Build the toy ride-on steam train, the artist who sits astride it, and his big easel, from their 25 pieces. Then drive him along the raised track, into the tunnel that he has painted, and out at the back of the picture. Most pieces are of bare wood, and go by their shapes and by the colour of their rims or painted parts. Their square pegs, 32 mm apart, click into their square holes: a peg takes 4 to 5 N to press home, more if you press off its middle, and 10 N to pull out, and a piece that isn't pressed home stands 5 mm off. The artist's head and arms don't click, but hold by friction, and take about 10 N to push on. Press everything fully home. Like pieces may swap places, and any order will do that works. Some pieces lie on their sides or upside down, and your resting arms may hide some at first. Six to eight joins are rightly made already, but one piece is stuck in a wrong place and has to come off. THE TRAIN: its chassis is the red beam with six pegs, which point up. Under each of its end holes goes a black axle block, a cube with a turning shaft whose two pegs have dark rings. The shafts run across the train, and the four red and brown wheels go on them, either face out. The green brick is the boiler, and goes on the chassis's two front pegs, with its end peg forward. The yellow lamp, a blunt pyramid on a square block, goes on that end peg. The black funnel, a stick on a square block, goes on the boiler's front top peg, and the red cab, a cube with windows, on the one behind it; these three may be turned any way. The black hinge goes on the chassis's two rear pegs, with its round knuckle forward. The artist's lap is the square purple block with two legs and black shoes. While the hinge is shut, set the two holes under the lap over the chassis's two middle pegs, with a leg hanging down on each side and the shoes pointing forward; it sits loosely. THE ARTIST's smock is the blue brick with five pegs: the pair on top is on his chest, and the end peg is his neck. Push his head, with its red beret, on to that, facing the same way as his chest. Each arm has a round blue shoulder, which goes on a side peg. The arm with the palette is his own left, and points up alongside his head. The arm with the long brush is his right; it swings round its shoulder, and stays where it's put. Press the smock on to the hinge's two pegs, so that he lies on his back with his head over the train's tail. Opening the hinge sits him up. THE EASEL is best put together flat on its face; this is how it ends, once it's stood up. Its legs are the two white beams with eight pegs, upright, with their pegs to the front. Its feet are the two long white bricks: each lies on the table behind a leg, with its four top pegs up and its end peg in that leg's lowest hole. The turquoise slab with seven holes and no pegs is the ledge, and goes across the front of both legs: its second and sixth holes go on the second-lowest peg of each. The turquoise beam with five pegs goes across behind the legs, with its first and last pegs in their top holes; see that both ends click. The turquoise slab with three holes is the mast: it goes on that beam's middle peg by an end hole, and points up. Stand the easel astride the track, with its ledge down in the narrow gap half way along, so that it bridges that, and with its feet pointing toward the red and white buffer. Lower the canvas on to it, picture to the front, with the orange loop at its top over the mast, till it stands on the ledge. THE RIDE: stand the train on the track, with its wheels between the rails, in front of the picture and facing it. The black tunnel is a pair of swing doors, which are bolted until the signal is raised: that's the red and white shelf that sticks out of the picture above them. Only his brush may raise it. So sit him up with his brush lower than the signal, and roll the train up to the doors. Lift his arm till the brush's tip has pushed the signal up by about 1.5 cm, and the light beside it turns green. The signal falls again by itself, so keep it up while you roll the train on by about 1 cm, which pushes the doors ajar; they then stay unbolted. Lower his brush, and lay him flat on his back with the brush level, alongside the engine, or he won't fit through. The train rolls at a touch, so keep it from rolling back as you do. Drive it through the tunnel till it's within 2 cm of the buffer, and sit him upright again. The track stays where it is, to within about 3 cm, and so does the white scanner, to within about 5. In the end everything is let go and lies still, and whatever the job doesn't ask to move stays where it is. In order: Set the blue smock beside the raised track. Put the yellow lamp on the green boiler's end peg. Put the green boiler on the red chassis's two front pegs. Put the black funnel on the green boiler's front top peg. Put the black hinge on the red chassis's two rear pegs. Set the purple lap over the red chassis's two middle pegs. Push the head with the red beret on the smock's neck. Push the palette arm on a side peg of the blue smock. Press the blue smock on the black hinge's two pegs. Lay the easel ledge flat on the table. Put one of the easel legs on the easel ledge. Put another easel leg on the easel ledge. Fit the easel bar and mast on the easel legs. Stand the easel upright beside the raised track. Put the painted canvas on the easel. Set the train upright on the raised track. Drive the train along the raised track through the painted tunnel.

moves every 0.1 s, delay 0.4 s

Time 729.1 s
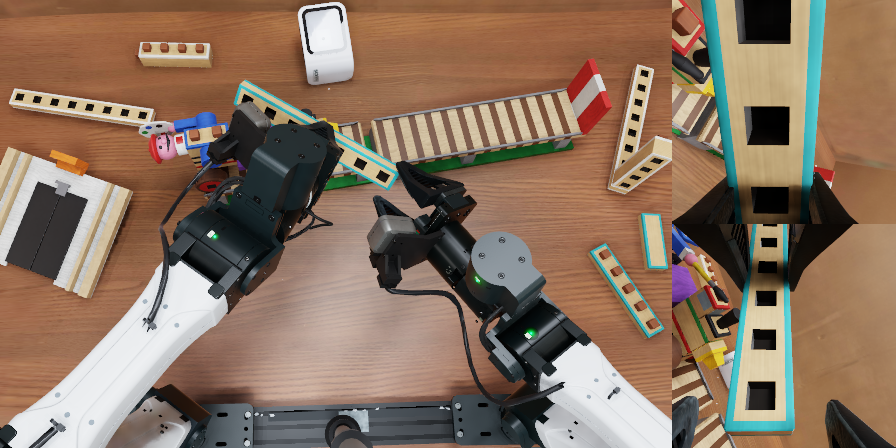C571 R516660318441512580539418541057 L496658332530554579536417543031

R491503506
R491502506
R493502503
R495502501
R496501500
